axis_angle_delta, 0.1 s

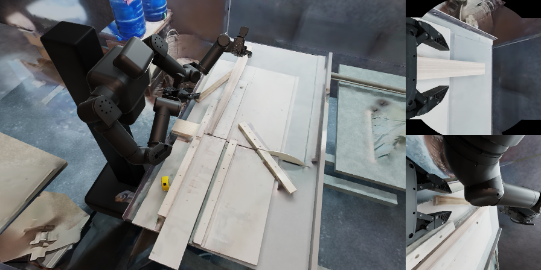R 214 312 93, 33 82 -46, 93 -37 0, 49. L 378 743 113, 1 71 -70, 100 -1 0, 91. Camera 616 -721 1112, -20 58 -79, 94 33 0

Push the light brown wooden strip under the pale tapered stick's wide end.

right position: 0.2 -0.6 0.7; rotation: -0.39 -0.61 -0.69 0.3; gripper: 5.0
left position: 0.0 -0.4 0.8; rotation: 0.19 -0.97 0.12 0.3; gripper: 9.2
